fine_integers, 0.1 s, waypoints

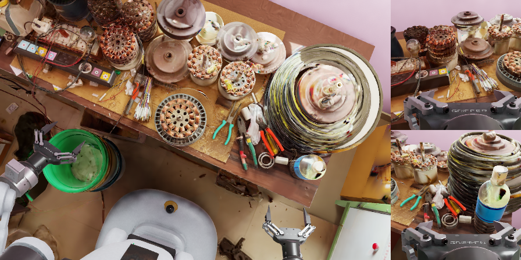R 307 -344 197, 79 20 -58, 26 -96 2, 102. L 305 346 209, 80 -20 -57, -27 -96 -3, 102. Camera 295 -47 1351, 12 3 -99, 33 -94 1
30716,-34397,19712,-26776,-3739,-13858,10180,30490,34556,20866,26671,-3809,14118,10180

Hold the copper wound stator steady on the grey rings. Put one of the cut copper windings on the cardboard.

30856,-33287,19712,-26776,-3739,-13858,6186,31293,33778,20366,26671,-3809,14118,6229
